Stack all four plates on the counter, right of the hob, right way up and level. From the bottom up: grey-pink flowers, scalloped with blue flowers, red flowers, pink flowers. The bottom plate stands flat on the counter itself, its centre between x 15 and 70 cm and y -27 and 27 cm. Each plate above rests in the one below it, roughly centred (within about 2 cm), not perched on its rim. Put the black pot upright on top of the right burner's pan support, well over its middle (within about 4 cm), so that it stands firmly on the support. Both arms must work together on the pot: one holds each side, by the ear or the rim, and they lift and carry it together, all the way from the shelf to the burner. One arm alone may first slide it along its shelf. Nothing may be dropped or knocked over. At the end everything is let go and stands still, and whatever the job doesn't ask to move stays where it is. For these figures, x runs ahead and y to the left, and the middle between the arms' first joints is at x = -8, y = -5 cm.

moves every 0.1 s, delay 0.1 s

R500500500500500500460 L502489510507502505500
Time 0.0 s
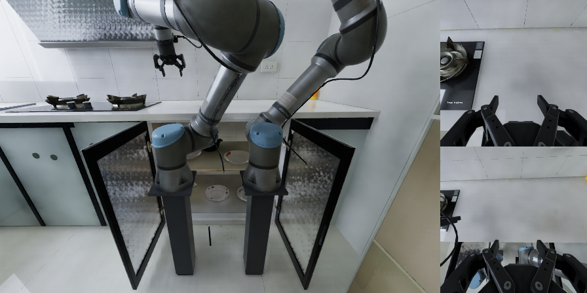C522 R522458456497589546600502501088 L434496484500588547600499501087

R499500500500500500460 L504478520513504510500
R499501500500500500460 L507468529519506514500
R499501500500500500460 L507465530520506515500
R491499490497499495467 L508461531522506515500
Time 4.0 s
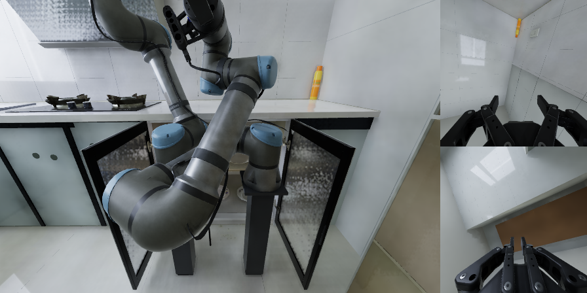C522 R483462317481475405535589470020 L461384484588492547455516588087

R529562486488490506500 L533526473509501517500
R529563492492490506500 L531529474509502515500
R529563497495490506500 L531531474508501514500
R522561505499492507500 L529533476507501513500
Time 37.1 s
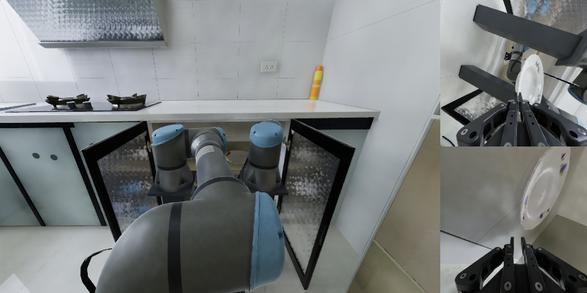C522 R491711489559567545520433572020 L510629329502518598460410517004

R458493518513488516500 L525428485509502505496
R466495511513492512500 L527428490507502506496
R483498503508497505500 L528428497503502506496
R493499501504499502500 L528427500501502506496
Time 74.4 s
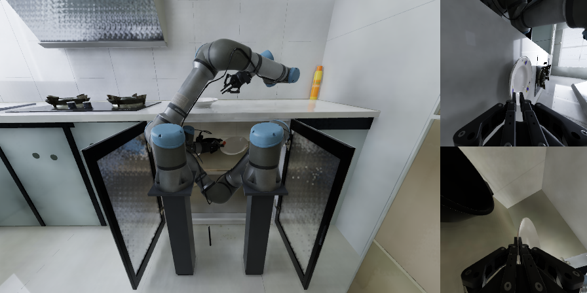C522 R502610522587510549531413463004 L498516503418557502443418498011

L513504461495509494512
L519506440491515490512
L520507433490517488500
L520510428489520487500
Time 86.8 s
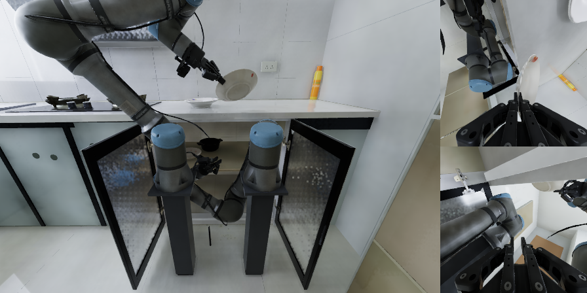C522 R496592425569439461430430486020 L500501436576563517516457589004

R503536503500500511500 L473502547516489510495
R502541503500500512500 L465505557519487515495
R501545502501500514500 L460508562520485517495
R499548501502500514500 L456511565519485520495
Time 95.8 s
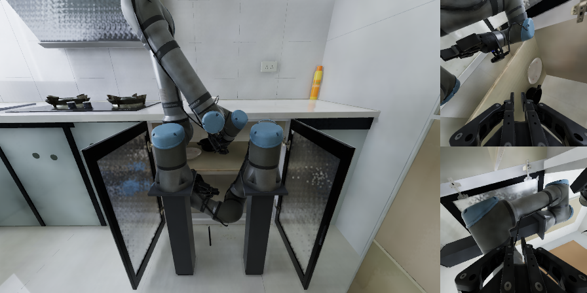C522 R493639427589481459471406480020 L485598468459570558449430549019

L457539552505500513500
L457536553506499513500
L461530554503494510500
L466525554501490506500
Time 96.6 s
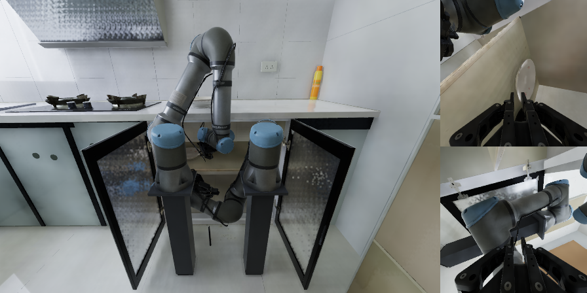C522 R493639427589481459471406480020 L461616500439559553456419539019

hold
hold
hold
hold
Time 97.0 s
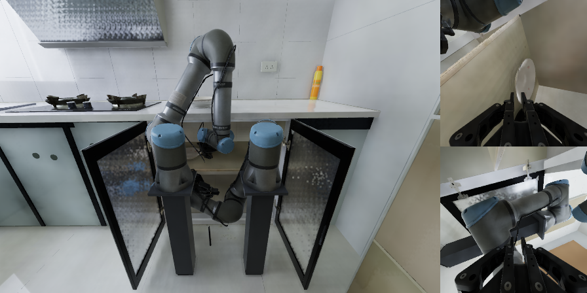C522 R493639427589481459471406480020 L461616500440559554456419539019

L493506501498500502500
L486512502496500505500
L482515505495499505500
L484514507497500503500
L487512509
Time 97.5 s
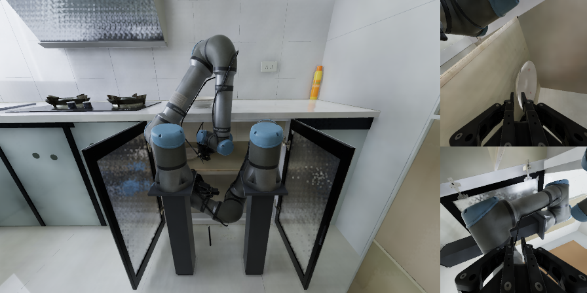C522 R493639427589481459471406480020 L456621502437558551460419543019

L488512509
L488511509
L488511509
L493506505
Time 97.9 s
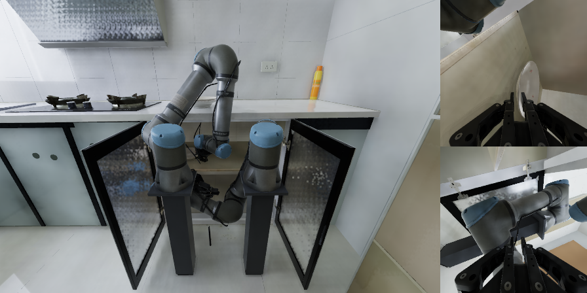C522 R493639427589481459471406480020 L451625505437558551460419543019

L497502502
hold
hold
hold
R500500500500500500506 L500500500499500501480
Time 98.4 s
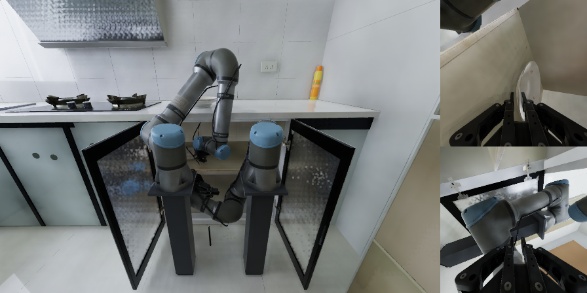C522 R493639427589481459471406480020 L450625505437558551460419543019

R500500500500500500506 L501500500499500501480
R500500500500500500505 L501500500500500500481
L501500500500499499495
L500500500500500500495
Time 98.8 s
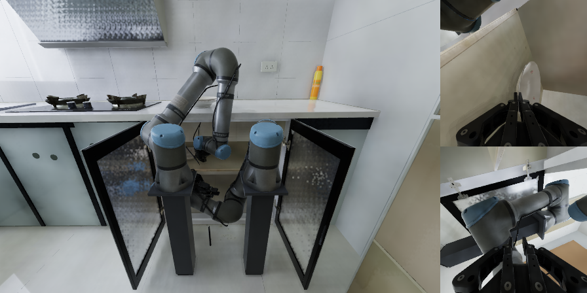C522 R493639427589481459471406480026 L451625505437558551460419543004

L500501500499500501495
hold
hold
hold
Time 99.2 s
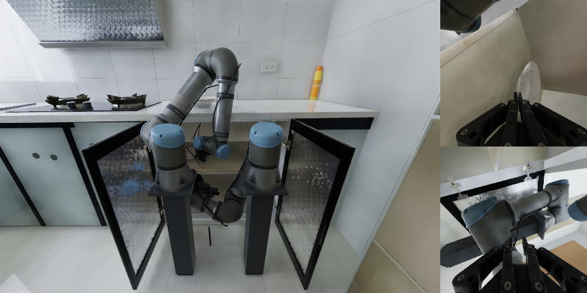C522 R493639427589481459471406480026 L451625505436558551461419544004

hold
L500490497
L501479495
L507473480502501499495
L513476467503503498495
L522479449503505495495
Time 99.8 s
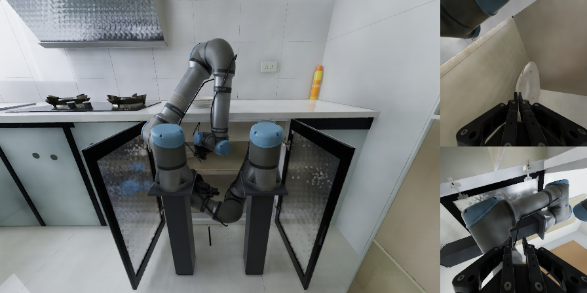C522 R493639427589481459471406480026 L453618499437558552461419543004

L528479442502505493495
L536479438501501489495
L540479440500497486495
L543476442498490482495
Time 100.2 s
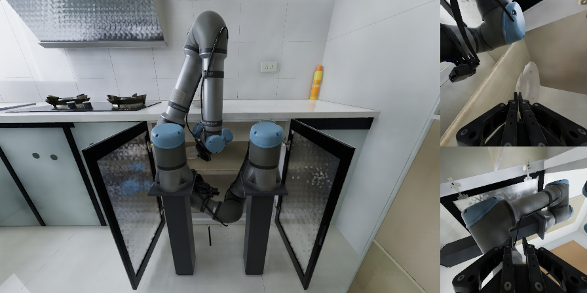C522 R493639427589481459471406480026 L465611478446564554452423543004

L542474443496486482495
L540468444494483481495
L537465444493482482495
L533459445493481481495
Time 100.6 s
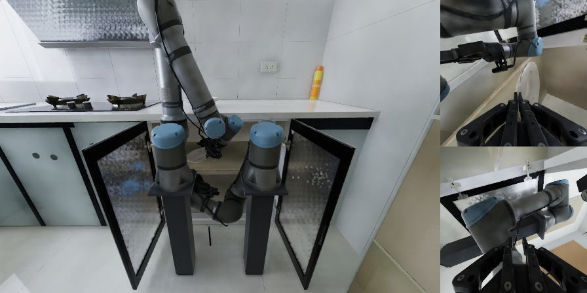C522 R493639427589481459471406480026 L480600457453579540429440536004

L531455447492480482495
L527448451491480482495
L525445453490479482495
L523441458490477484495
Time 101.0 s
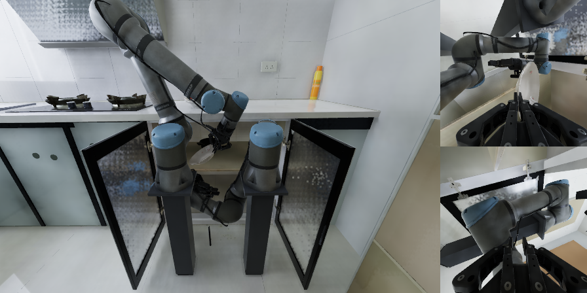C522 R493639427589481459471406480026 L491582439465591521410461520004

L523438461489476486495
R502488499499500497500 L520433468488475488495
R504476498498500494500 L517431472487475489495
R506464498497501490500 L513429478489476491495
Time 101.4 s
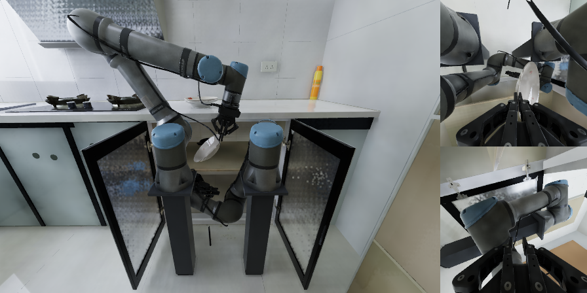C522 R494636427589477460468407481026 L498559426478598498403478495004

R505461498498501489500 L513428481491478492495
R505457498498501487500 L509433491495483495495
R504455498498500487500 L506439498498486498495
R504454498497500486500 L499446508502490502495
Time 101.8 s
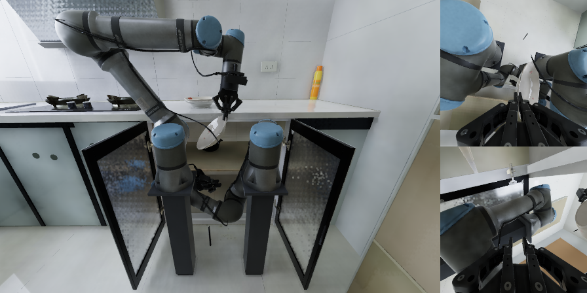C522 R496621426584463459454413484026 L502535422487598486405484474004

R503453498497500486500 L496448512505491504495
R502452498498500485500 L490453522510497508495
R500451498499500485500 L486457527514501511495
R498451497499500485500 L482467533518506515495
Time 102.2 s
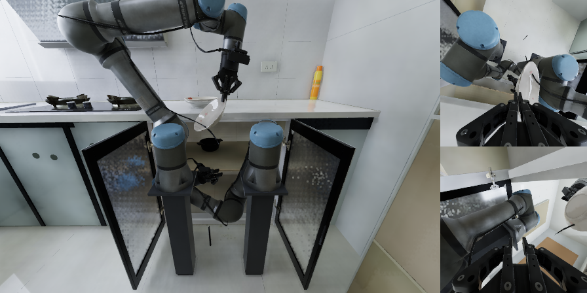C522 R496603425575447461439422486026 L499517428479598495408479467004

R496450496499500485500 L482475535520508516495
R495455496500500486500 L483483536520511518495
R494460495501500487500 L484485536519512517495
R494463494502500488500 L484487537519513518495
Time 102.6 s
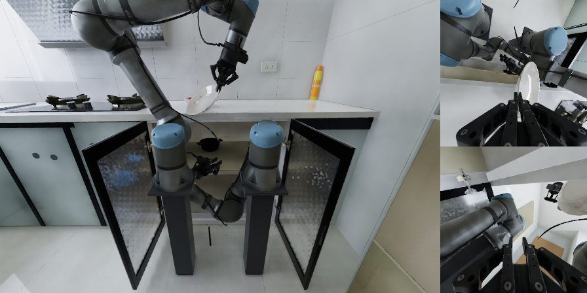C522 R495587424565435460426435486026 L492510441459589521410466471004

R494462494503501488500 L484488539519514519495
R497476496502501492500 L491493526512510513495
R499490498501500497500 L496497511505504506495
hold
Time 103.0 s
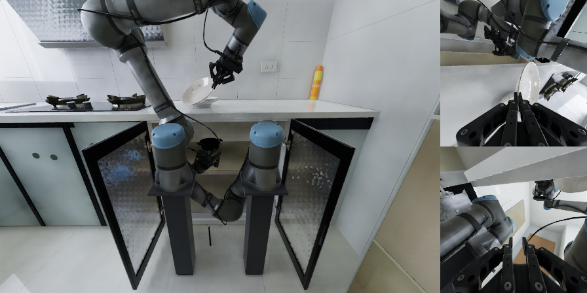C522 R493577422557430458419443485026 L489507450449576541414455476004

hold
hold
hold
R506490503502500500500 L493494519509507509495
R511480505503499500500 L487489538517515519495
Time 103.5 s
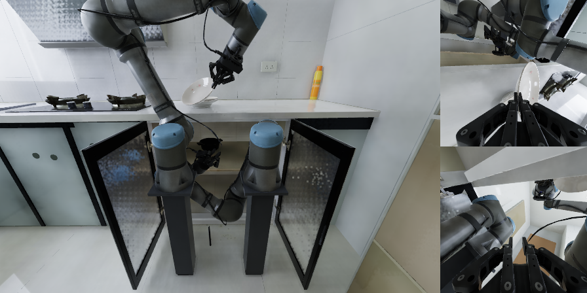C522 R494577422558430458419443484026 L488506451448574542415454476004

R522479513504496505500 L484485552523521526495
R529486519504494510500 L485485551522520527495
R532498531504491515500 L487484551521521528495
R531506537504489515500 L488483551520522529495
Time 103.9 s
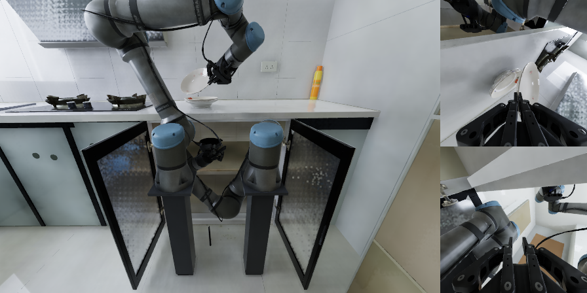C522 R503571429567439459427436476026 L482501470443538573429432481004

R525516542504487514500 L490484550517523530495
R522521543504486513500 L490485549514524530495
R518529548505484514500 L490489546509525530495
R517534552505482515500 L490493544505527530495
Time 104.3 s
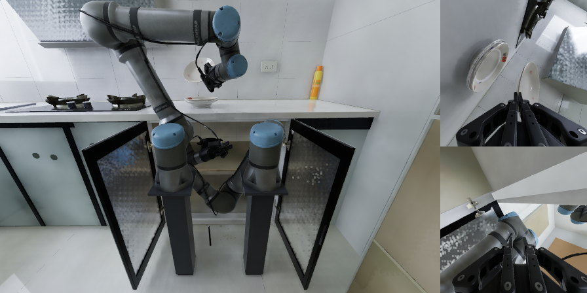C522 R511578445584454470445426461026 L478495488461504592455412485004

R515540557507480517500 L489500536497527529495
R514542559507479518500 L489504529493525526495
R508528539505486512500 L490504517492516518495
R506528539505487512500 L488511509485515515495
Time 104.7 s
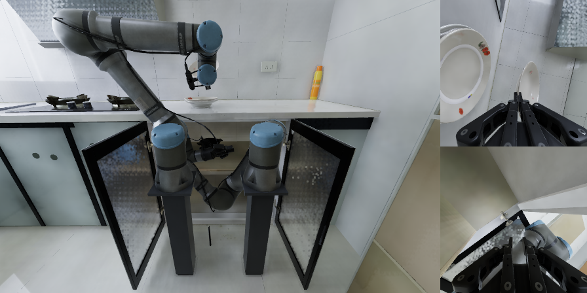C522 R516593465596475490473421445026 L474495499490502600483401501004

R506532545507485514500 L484514504479516517495
R506543563511480520500 L478519495471518518495
R504541564512480521500 L476519487469516516495
R499538566514481523500 L477520474468513512495
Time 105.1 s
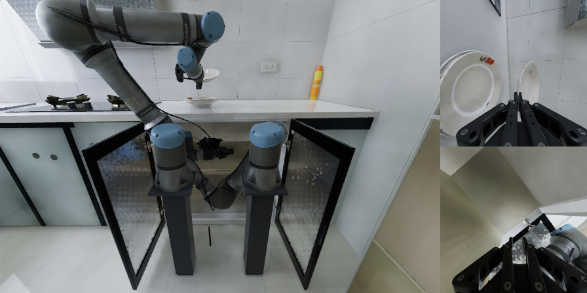C522 R517606484600496509503425434026 L467502498507534594507406533004

R496534567516480525500 L478520467469511511495
R492526568519482527500 L484517466475508508495
R489519567520482528500 L487513471481506506495
R486507564521486528500 L494506484490503502495
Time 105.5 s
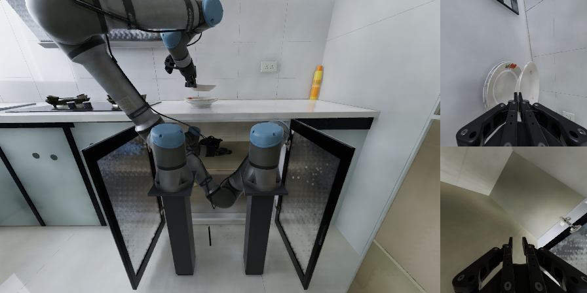C522 R514616509591524534542448426026 L461508486512564576521423561004

R484498560522487527500 L497502494496501501495
R484489550520491523500
R483486542518493520500
R485487530513496515500
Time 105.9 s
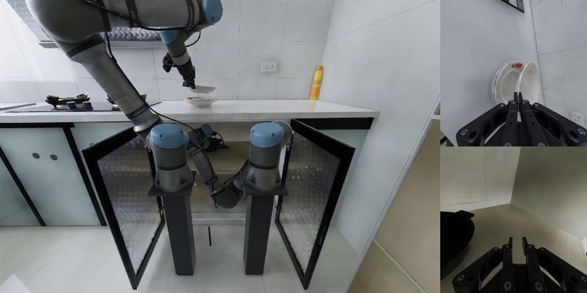C522 R507614528574540554564485424026 L460508485512567574523426563004

R487489523509497512500
R488491518506498509500
R486491517506498509500
R485492516505499508500
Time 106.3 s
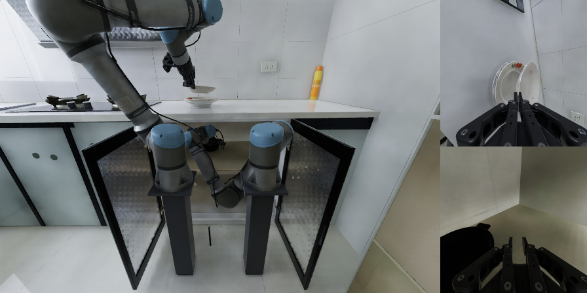C522 R502610535566544561567502426026 L460508485512566574523426563004

R485494515504499507500
R485496514502499506500
R484498513502499507500
R483499513502499506500
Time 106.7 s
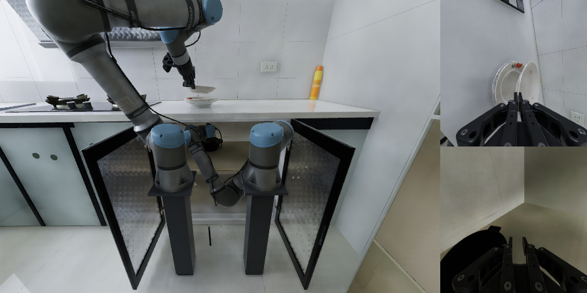C522 R496608540561547563567511427026 L460508485512566574523426563004

R483499512502500506500
R490499508501500503500
R496500503
hold
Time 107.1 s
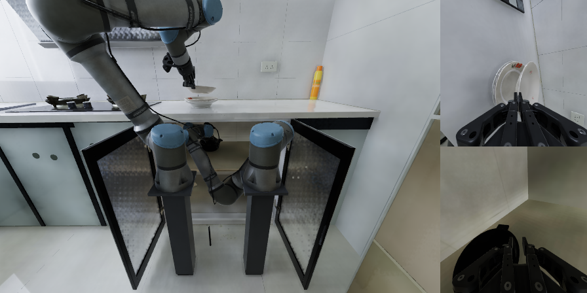C522 R492607543559549564567516427026 L460508485512566574523426563004

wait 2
R505505504501502498500 L500510500502499499495
R510509509503504497500 L500520500504498499495
R506515506500503499500 L501524500504498499495
R497519500497501503500 L501519500503498499495
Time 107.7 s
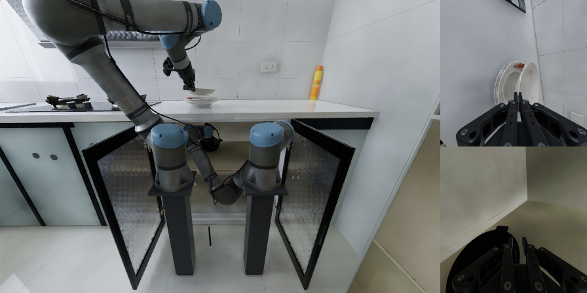C522 R494610546562546564565516425026 L460514485511564576521423561004

R490520495494499506500 L500513500
R489520495494499507500 L500511500
R493512497496499504500 L500509500
R497506499 L501510500
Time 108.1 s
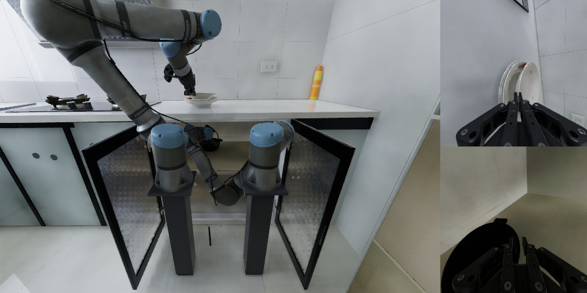C522 R490616544557555561564516425026 L460518485511562577519422560004

L500506500
L500503500
hold
hold
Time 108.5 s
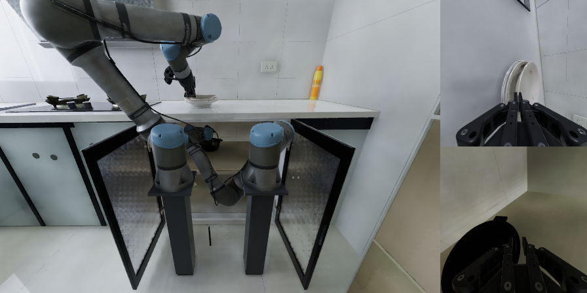C522 R490617544557555561564515425026 L460520485511563577519422560004

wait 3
R500500500500500500474 L500500500500500500514
R500500500500500500474 L500500500500500500507
R500500500500500500476 L500500500500500500507
R500500500500500500487
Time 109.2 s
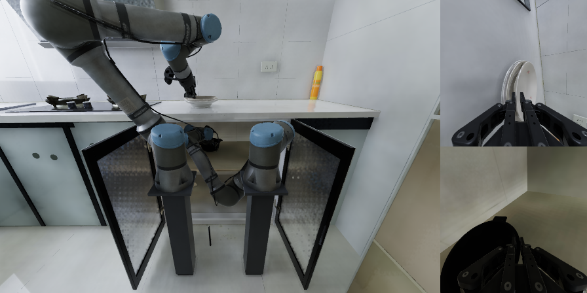C522 R490617544557555561564515425013 L460520485511563577519422560012

R500500500500500500487
R500500500500500500487
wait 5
R503498491498499499490 L499498496498500501500
R506496482496499497490 L497496492497500501500
R511496469496498497490 L495492485494500502500
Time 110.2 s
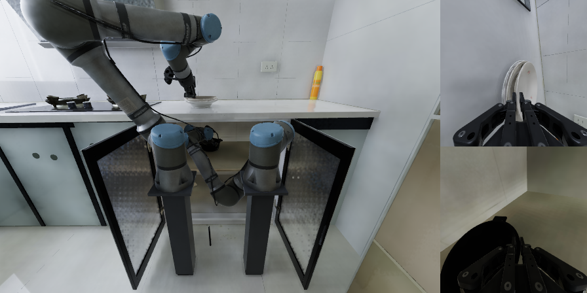C522 R492616541558556560565512425013 L460519483510564576520424562011

R512497464498498498490 L494490481493500503500
R513498460 L493488481491500503500
R513499460500498500490 L493489484490500504500
R513500460 L493489491490500503500
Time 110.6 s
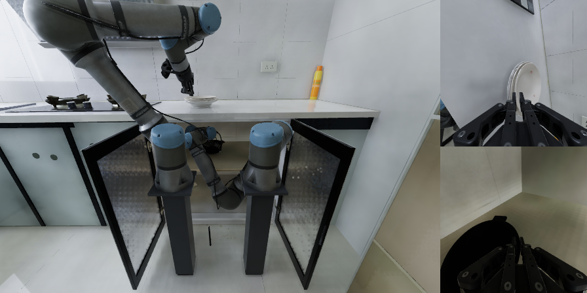C522 R497615528558556560567510426013 L457516477508572569522431569011

R512500459 L494490496491500504500
R511499460 L503488498496496491500
R510499461 L514488496499492480500
R509499463 L525483494500487468500
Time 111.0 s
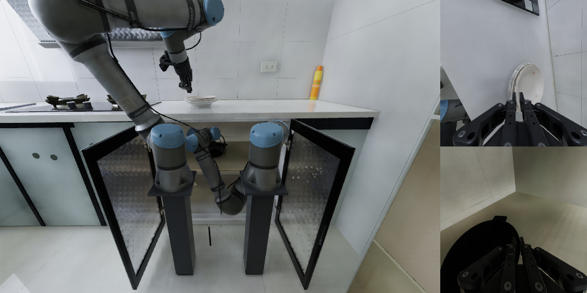C522 R501615515557556560568510427013 L457512476509576564518436574011

R508500464 L528480493499486464500
R508500464 L529477492497486461500
R508500464 L529476492496486461500
R507499465 L528474493493487462500
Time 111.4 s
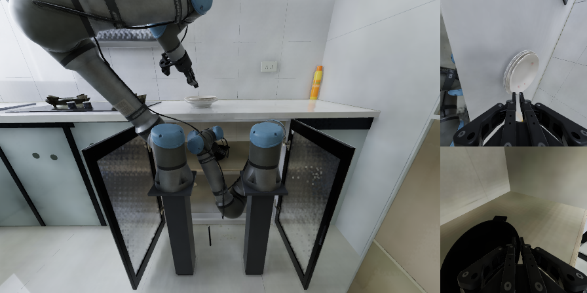C522 R505615500557556560568510427013 L468504473534566567470440574011

R507499466 L529472494493488461500
R506500466 L527469496491488461500
R505500466 L527468497489488461500
R503500465500498501490 L526465499486489462500
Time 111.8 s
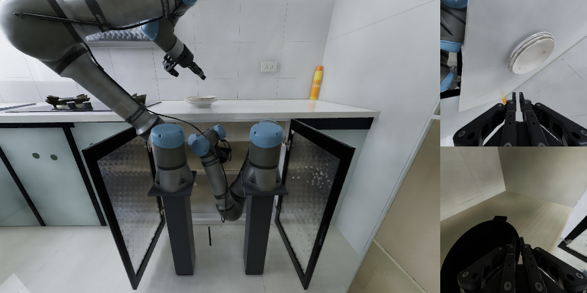C522 R508615488557556560568510427013 L478493472552551568436471571011

R503499464500497501490 L526463500485490462500
R502500462501495501490 L523460501484491463500
R503501461501495500490 L522459501484492463500
R502503466502494502490 L517458501484493465500
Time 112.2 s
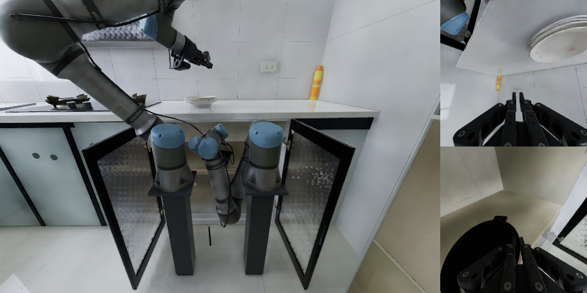C522 R509615474554555564571511431013 L487480472565535567425518563011

R502504472503495504490 L516460500484494467500
R501503485503497504490 L510467500487496474500
R500501494 L508475500490498480500
L503486500495499489500
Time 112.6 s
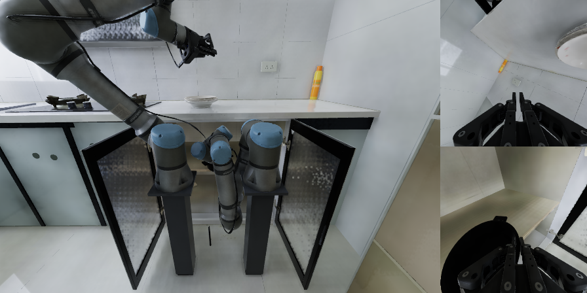C522 R510616467549555567574515434012 L491467472571522567434553553011

L502494500498500495500
hold
hold
hold
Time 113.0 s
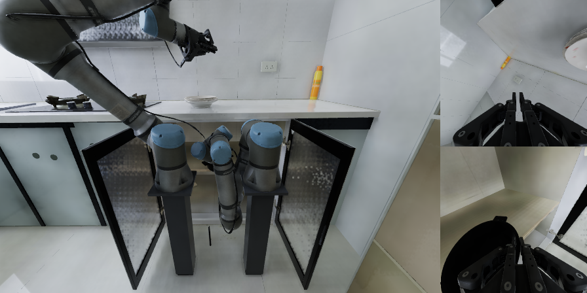C522 R510616467549555567574515434012 L492466472572519566437557552011

hold
R500500500500500500514
R500500500500500500513
R500500500500500500513
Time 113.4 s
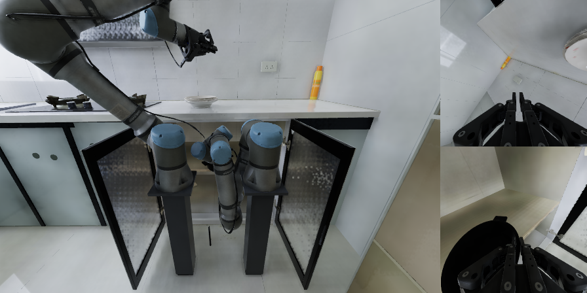C522 R510616467549555567574515434021 L492466472572520566437557552011

hold
hold
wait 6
R507493505
R513485511
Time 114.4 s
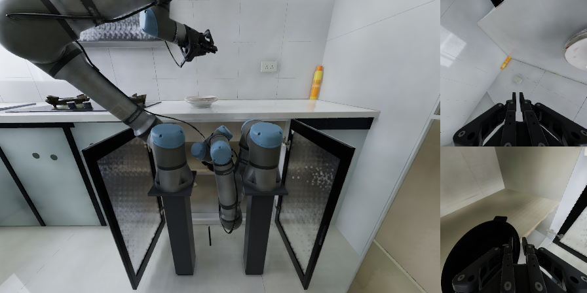C522 R510616467549555567573515434025 L492466472572520566437557552011

R518479516500500499500
R518478518501500498500
R517471523503498490500
R515464528505496483500
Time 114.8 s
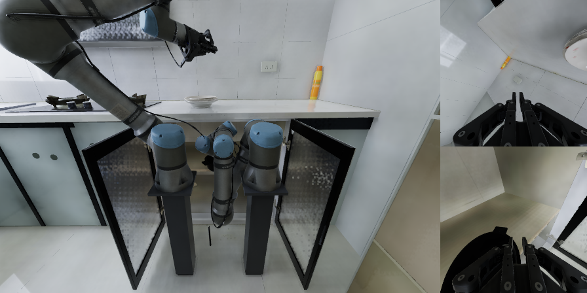C522 R517608474551553568574514434025 L492466472572520566437557552011

R503458525507486476500
R494456520508478474500
R478459512508471473500
R470463509508471473500
